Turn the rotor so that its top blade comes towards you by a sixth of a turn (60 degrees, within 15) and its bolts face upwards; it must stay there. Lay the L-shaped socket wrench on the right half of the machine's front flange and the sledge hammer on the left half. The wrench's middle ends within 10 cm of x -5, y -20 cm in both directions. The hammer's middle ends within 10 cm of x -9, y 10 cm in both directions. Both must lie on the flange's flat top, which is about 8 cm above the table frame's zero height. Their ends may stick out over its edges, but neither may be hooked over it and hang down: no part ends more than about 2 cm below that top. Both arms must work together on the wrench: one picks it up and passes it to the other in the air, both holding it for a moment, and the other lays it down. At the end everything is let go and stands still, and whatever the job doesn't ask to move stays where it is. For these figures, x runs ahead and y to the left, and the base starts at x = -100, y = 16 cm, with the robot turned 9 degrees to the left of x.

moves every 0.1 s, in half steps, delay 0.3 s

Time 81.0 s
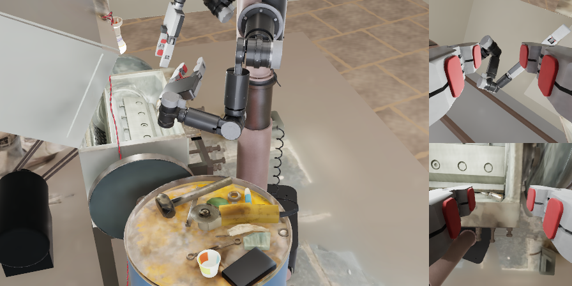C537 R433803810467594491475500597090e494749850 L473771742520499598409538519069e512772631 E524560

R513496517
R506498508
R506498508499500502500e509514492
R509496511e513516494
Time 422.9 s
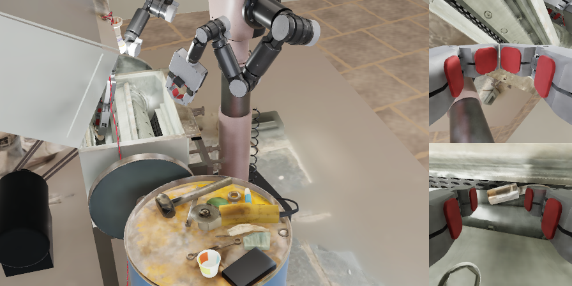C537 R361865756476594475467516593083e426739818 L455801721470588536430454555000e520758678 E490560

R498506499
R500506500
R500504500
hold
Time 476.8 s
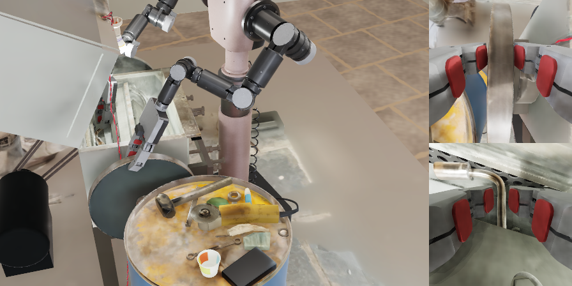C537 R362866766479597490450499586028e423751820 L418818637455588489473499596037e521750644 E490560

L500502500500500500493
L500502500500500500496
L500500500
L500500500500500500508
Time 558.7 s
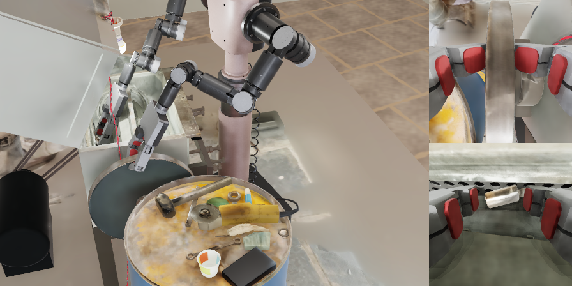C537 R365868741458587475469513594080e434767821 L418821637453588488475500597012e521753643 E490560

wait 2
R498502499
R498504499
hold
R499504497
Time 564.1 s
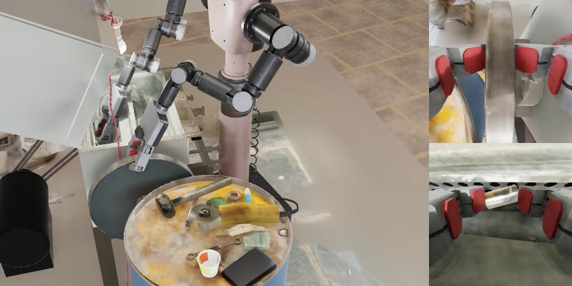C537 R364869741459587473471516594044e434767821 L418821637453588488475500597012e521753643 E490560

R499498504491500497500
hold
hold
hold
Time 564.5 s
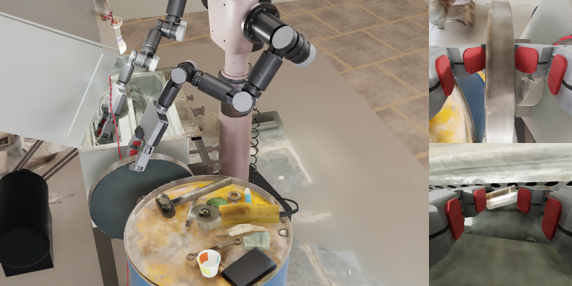C537 R364869741460585466471523593044e434772828 L418821637453588488475500597012e521753643 E490560

hold
R500498500498500499535
R501498498498500499535
R501500498500500500509
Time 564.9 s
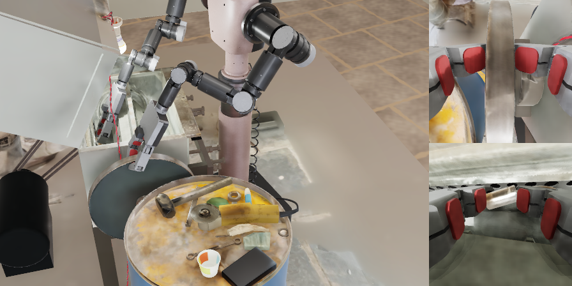C537 R364869741460585465471524593044e434772830 L418821637453588488475500597012e521753643 E490560

R502500501
R502498501
hold
hold
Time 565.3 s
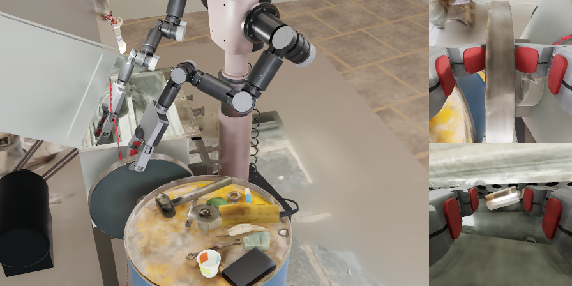C537 R364868741460585465471525592076e434773830 L418821637453588488475500597012e521753643 E490560

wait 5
R501500498506500502500
R501502498511502506500
R502500494511502506500
R502500494511500504500
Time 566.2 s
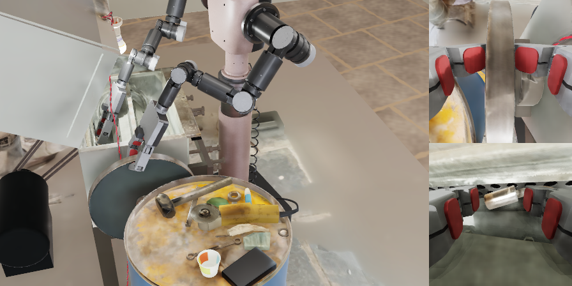C537 R364868742460585466472524593076e434773830 L418821637453588488475500597012e521753643 E490560

R500500494511500506500
R502500494511502506500
R501500496511502504500
R502500494511500506500
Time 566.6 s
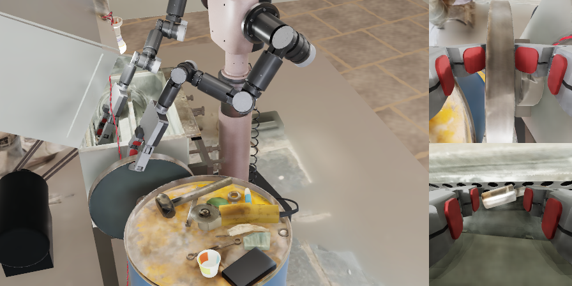C537 R364869742456586474472515595076e435768822 L418821637453588488475500597012e521753643 E490560

R502500494507500504500
hold
R500500500500500500500
hold
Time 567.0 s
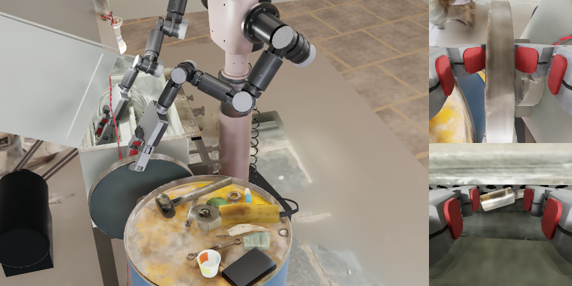C537 R363868742452586481474507596077e437762814 L418821637453588488475500597012e521753643 E490560

hold
hold
R501502498501498498500
R501500496501496496500
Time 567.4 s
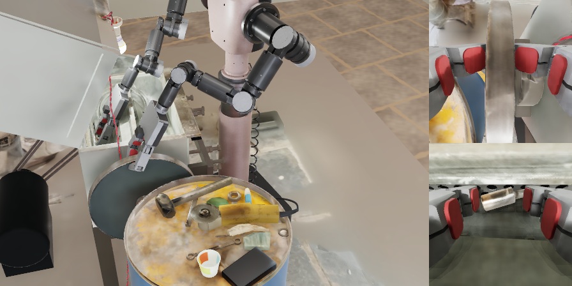C537 R363868741452586481474507596076e437762814 L418821637453588488475500597012e521753643 E490560

R502500494502498494500
R501500496504498495500e496464473
R499498496
R497498497
Re498508506
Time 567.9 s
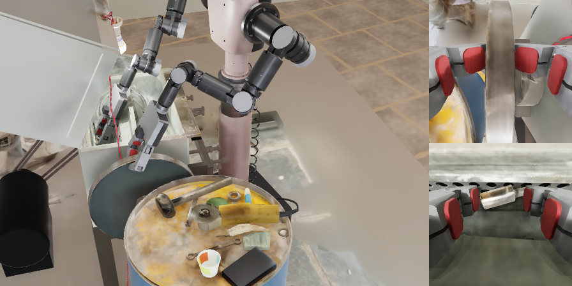C537 R364869742456588482473506596076e436759812 L418821637453588488475500597012e521753643 E490560

Re500508506
hold
hold
hold
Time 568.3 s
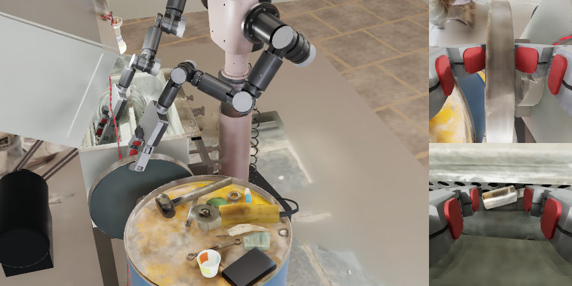C537 R364869741457588482472506596076e436756810 L418821637453588488475500597012e521753643 E490560

hold
R501502498
R499504497
R498504499
Re499506504
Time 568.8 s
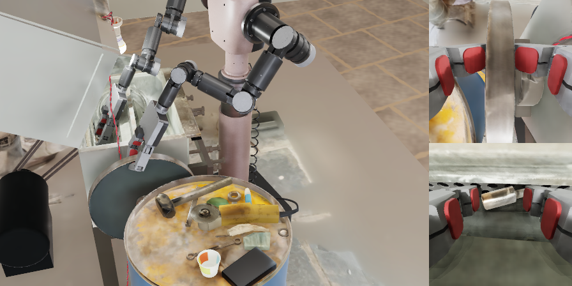C537 R364869741456588482472506596076e435756810 L418821637453588488475500597012e521753643 E490560

Re498510506
hold
hold
hold
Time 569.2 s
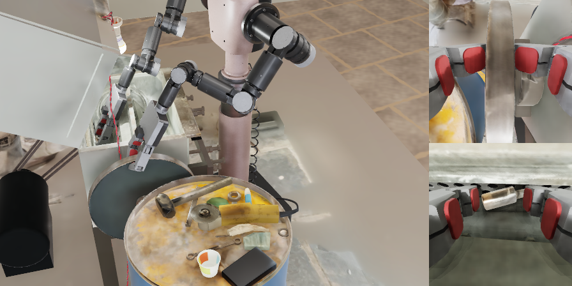C537 R364869741456588482472506596076e436755809 L418821637453588488475500597012e521754643 E490560

hold
Re498510506
Re499508504
R501504498
R501502498
R498502499
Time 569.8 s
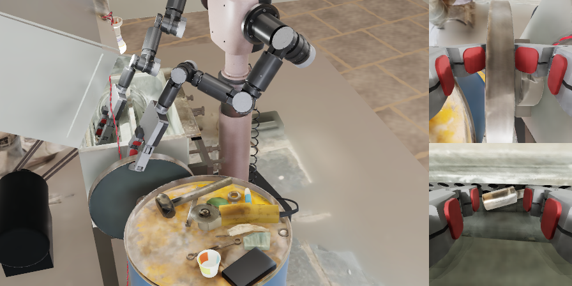C537 R364869741456588482472506596076e435756809 L418821637453588488475500597012e521754643 E490560

hold
hold
hold
hold
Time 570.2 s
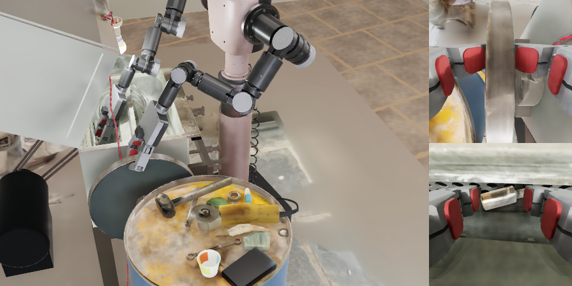C537 R363870741456588482472506596076e435756809 L418821637453588488475500597012e521754643 E490560

Re498508506
Re499508504
R496502501
hold
Re501508504
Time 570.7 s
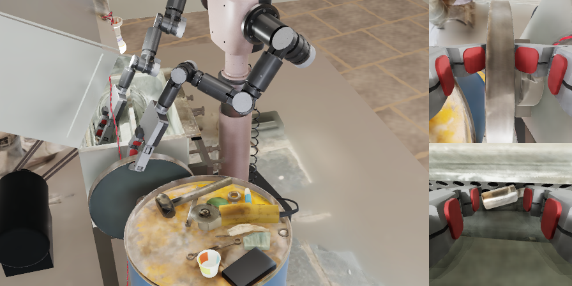C537 R364870741457588482472506596076e435756809 L418821637453588488475500597012e521754643 E490560

hold
R501504498
hold
hold
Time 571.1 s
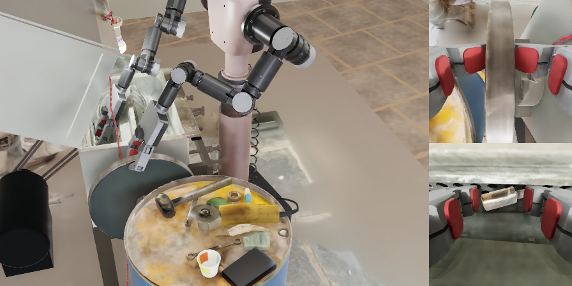C537 R363870741456588482472506596076e435756809 L418821637453588488475500597012e521754643 E490560

hold
R500500500500500500466e497510508
R501500498500500500466e499512508
R500500500
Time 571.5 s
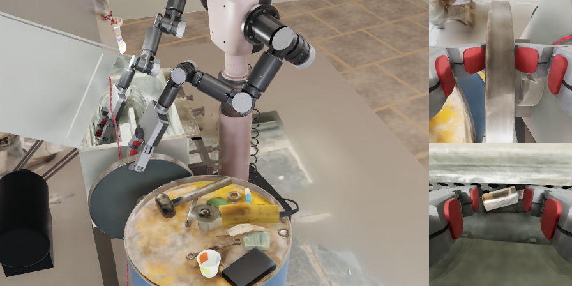C537 R363870740456588482472506596076e435756809 L418821637453588488475500597012e521754643 E490560

R502502501500500500510
hold
R500500500500500500511
hold
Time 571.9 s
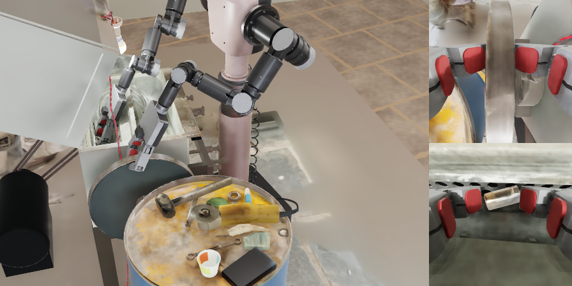C537 R364870740456588482472506596043e435758810 L418821637453588488475500597012e521755643 E490560

R500500500500500500508
hold
hold
R502500501500500500506
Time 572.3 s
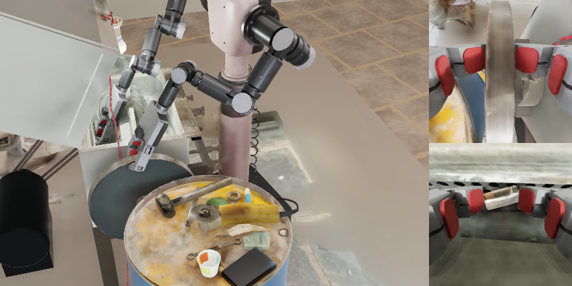C537 R364870740457588482472506596041e435758810 L418821637453588488475500597012e521755643 E490560

hold
Re503494497
Re503494497
hold
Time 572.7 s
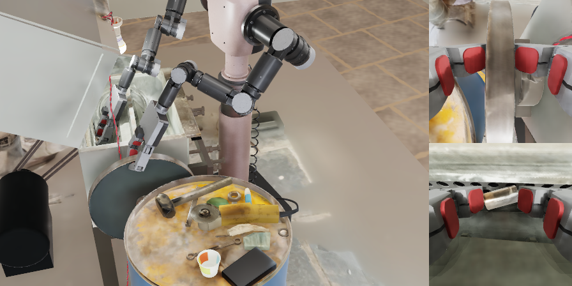C537 R364870741456588482472506596042e435759810 L418821637453588488475500597012e521755643 E490560

hold
hold
hold
hold
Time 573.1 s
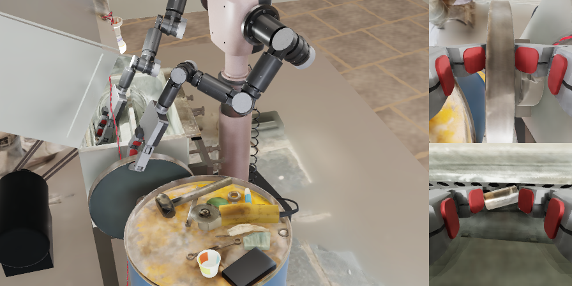C537 R364870740456588482472506596042e435758810 L418821637453588488475500597012e521754643 E490560

R503496499
R502496501
hold
R503498499
R503498499
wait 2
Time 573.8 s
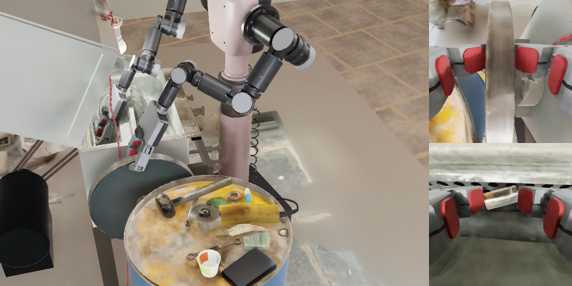C537 R364870741456588482472506596042e435759811 L418821637453588488475500597012e521754643 E490560

hold
R503498499496500499500
R502496501
R499498502494500498500
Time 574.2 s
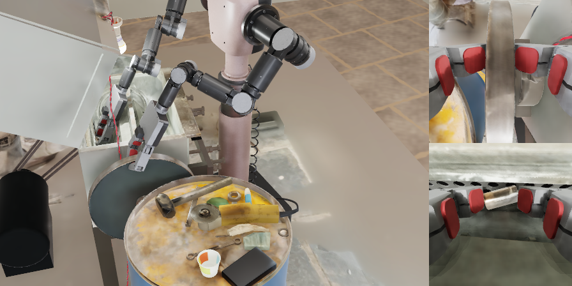C537 R364870741456588482472506596042e435759811 L418821637453588488475500597012e521754643 E490560

R500498500492500497500
R499498502494500500500
R499496502494500500500
R500498500494500498500
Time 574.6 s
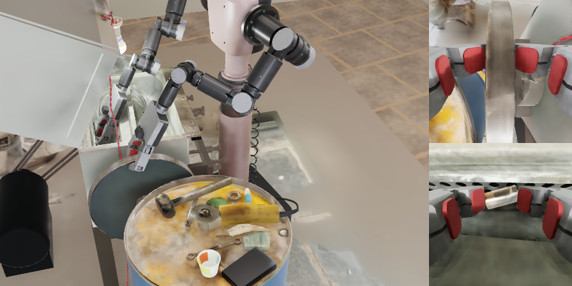C537 R364869741457588479472510595042e434764815 L418821637453588488475500597012e521754643 E490560

R499498502494500498500
R499496502
hold
hold
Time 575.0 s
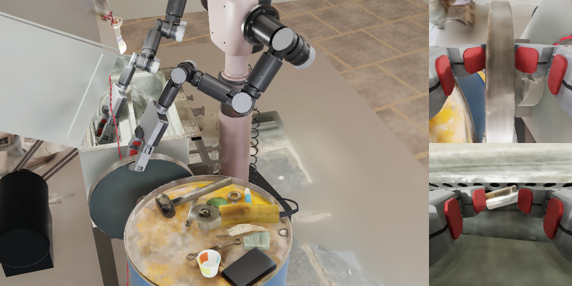C537 R364869740458587475472513595042e434767819 L418821637453588488475500597012e521754643 E490560

hold
R500496500500500500532
R500494500500500500532
R500494500500500500507
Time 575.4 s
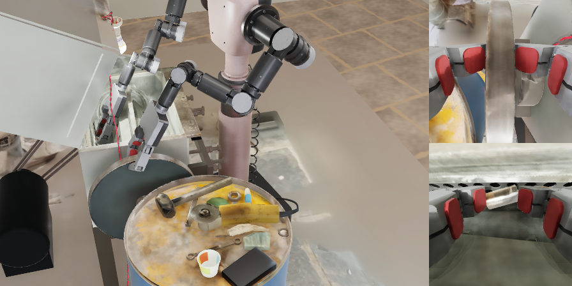C537 R364869741458587474472515595042e434768821 L418821637453588488475500597012e521754643 E490560

R503494499
R502494501
R502494501
R500498500
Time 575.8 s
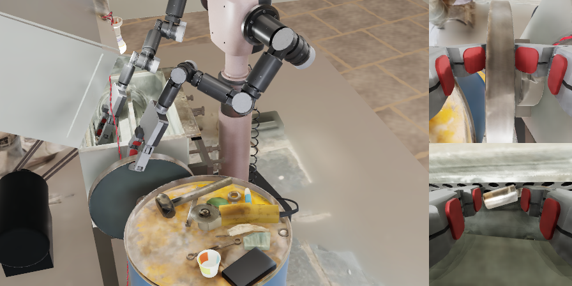C537 R364869741458587474472515595069e433769822 L418821637453588488475500597012e521754643 E490560

hold
hold
hold
hold
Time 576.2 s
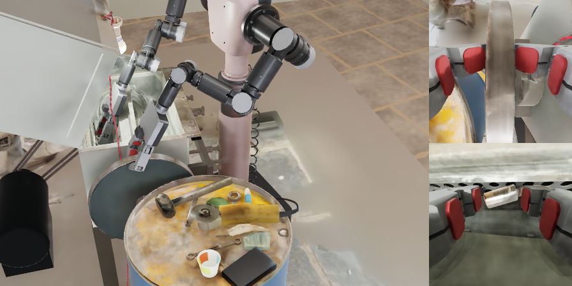C537 R365868741458587474472515595070e434769822 L418821637453588488475500597012e521754643 E490560

R501498498502498501529
R500498500502498501529
R498498499503498499508
R498498499504498499500
R498496499504498501500
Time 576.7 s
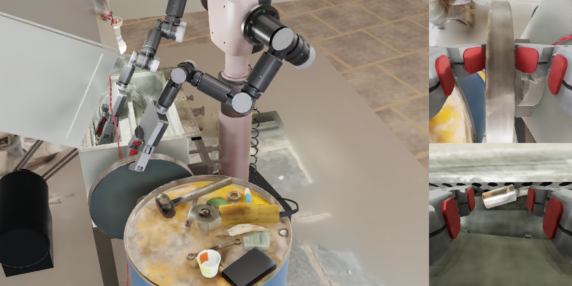C537 R364868742458587475472514595094e433769822 L418821637453588488475500597012e521754643 E490560

R500498500504496499500
hold
hold
hold
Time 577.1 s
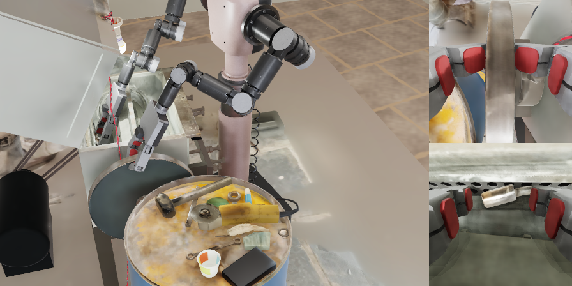C537 R364868742459588476471512595098e433768821 L418821637453588488475500597012e521754643 E490560

hold
hold
hold
hold
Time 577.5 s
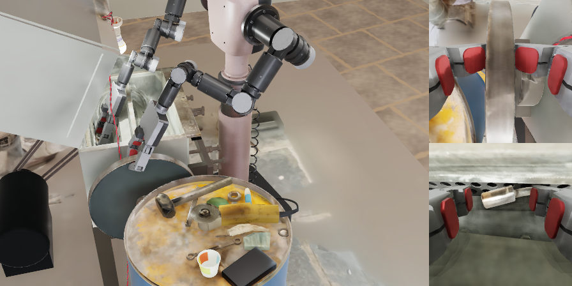C537 R364868742459588477470511595098e433767820 L418821637453588488475500597012e521754643 E490560

R500500500
R500502500
R500502500
R499502497
hold
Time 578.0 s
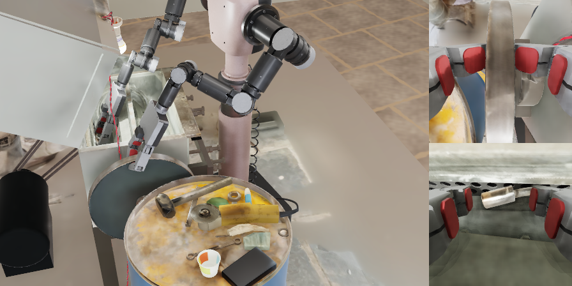C537 R364868742459588477470511595098e433766820 L418821637453588488475500597012e521754643 E490560

hold
hold
hold
R500500500
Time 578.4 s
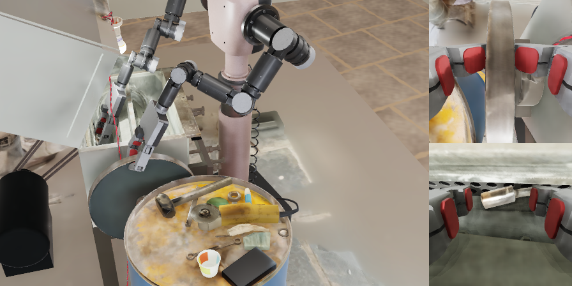C537 R364868742459588477470511595098e433766819 L418821637453588488475500597012e521754643 E490560

R500502500
hold
R498502499
hold
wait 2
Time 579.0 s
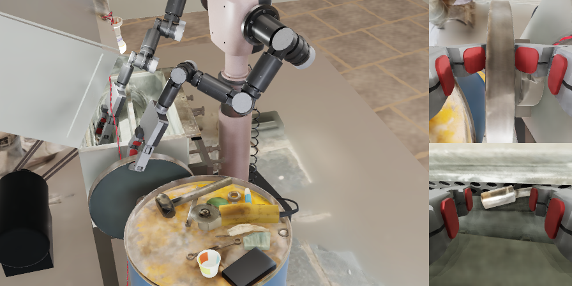C537 R364869742459588477470511595098e433766819 L418821637453588488475500597012e521754643 E490560

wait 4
R499500497
R501500498
hold
hold
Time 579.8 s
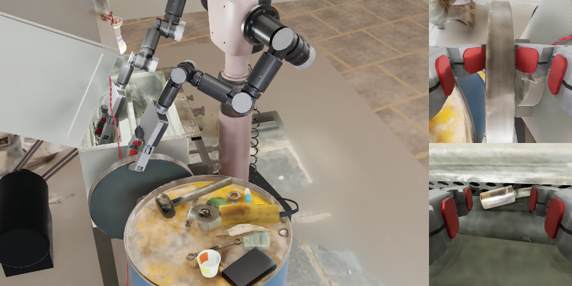C537 R363869742459588477470511595098e433766819 L418821637453588488475500597012e521754643 E490560

hold
hold
R500500500
R500502500
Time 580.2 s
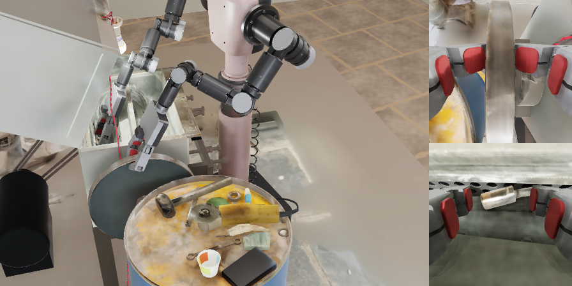C537 R364869742459588477470511595098e433765819 L418821637453588488475500597012e521754643 E490560

R500502500
R501502498
hold
hold
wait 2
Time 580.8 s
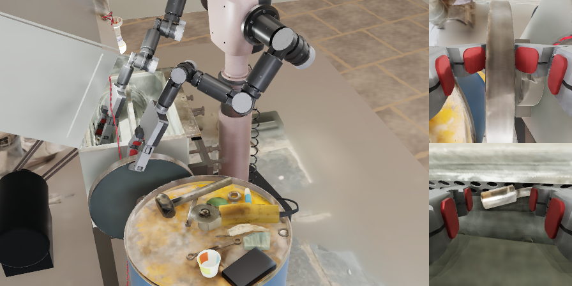C537 R364870742459588477470511595098e433765819 L418821637453588488475500597012e521754643 E490560

hold
R501502498
hold
R500502500
R501500498
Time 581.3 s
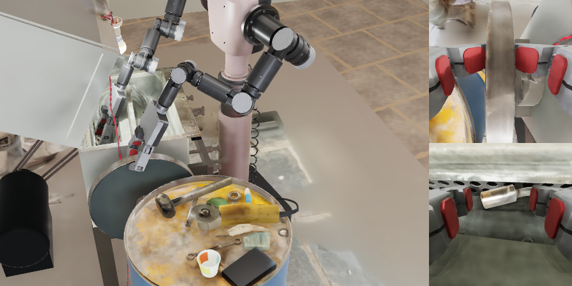C537 R364870742459588477470511595098e433765819 L418821637453588488475500597012e521754643 E490560

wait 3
R500502500
hold
R501502498
hold
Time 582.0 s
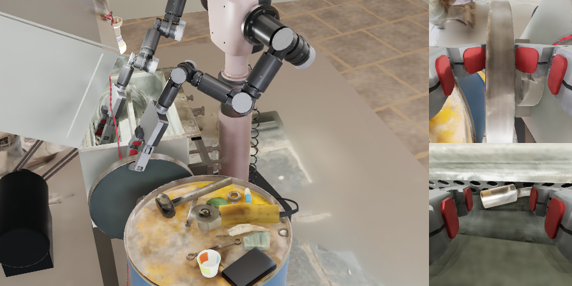C537 R364870741459588477470511595098e433765818 L418821637453588488475500597012e521754643 E490560

hold
hold
hold
hold
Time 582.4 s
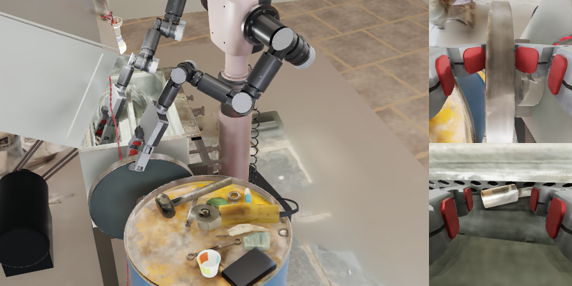C537 R364870741459588476470511595098e433765818 L417821637453588488475500597012e521754643 E490560

R499500502500500500492
R501500504500500500492
R501500503
R499500502
R499498502
hold
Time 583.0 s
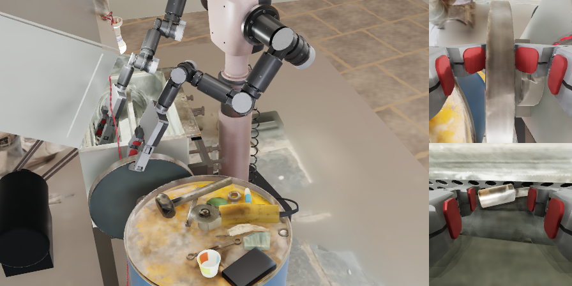C537 R364871742459588477470511595089e433766819 L417821637453588488475500597012e521754643 E490560

hold
hold
hold
R500500500500500500482
